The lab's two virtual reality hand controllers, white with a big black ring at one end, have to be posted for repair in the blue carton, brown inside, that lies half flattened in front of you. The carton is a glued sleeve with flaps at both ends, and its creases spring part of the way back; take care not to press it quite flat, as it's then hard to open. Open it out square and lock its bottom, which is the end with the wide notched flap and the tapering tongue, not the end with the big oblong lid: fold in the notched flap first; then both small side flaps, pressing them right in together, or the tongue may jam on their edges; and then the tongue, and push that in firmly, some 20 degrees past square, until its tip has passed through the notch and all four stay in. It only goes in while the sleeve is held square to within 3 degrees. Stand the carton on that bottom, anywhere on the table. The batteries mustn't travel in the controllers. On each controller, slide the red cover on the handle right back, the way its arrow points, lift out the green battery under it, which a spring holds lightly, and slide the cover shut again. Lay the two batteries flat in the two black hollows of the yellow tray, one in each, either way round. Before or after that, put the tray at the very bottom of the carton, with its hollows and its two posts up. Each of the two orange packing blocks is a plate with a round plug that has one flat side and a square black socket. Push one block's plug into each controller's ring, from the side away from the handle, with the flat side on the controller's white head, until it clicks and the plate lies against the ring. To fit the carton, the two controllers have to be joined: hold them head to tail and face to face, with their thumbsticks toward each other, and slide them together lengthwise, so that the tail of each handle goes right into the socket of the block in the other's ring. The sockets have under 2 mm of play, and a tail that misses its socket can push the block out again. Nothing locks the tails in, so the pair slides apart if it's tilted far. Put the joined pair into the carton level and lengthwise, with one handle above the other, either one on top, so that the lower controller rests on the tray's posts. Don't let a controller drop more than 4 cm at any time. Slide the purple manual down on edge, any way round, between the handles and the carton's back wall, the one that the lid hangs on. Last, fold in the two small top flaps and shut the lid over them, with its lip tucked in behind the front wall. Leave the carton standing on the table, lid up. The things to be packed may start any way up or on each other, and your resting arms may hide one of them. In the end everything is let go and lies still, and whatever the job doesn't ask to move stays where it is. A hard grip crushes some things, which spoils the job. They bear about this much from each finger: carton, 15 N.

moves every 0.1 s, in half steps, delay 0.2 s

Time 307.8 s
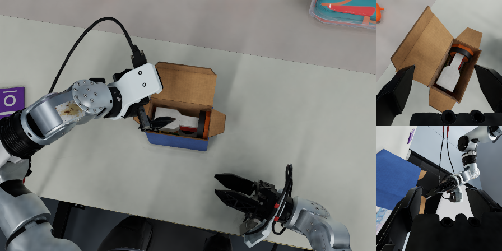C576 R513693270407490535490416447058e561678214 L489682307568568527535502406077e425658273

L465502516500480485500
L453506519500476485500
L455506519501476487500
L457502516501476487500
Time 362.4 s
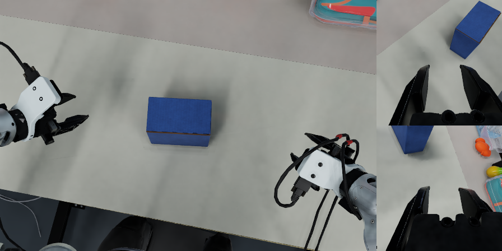C576 R548682284456565562546457578038e563641213 L451682303562565543558499418038e409641242

hold
hold
hold
hold
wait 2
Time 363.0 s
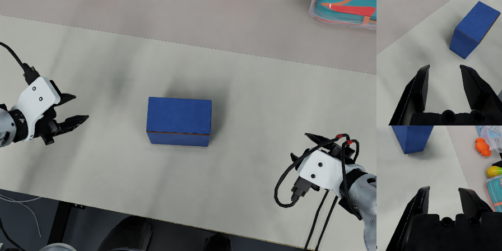C576 R548682284456565562546457578038e563641213 L451682302563565543558498419038e409641242

hold
hold
hold
hold
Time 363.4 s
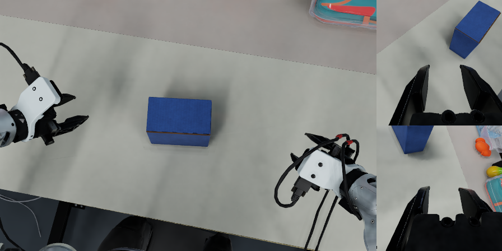C576 R548682284456565562546457578038e563641213 L451683302563565543558498419038e409641242

hold
hold
hold
hold
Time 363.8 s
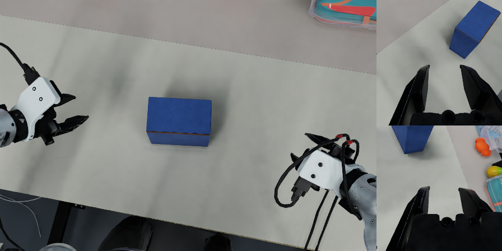C576 R548682284456565562546457578038e563641213 L451683302563565543558498419038e409641242

hold
hold
hold
hold
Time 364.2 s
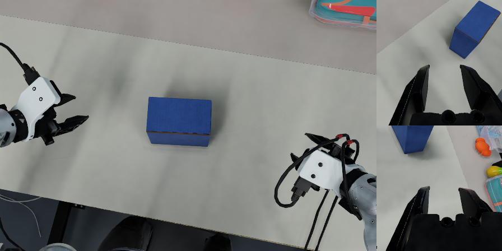C576 R548682284456565562546457578038e563641213 L451683302563565543558498419038e409641242

done
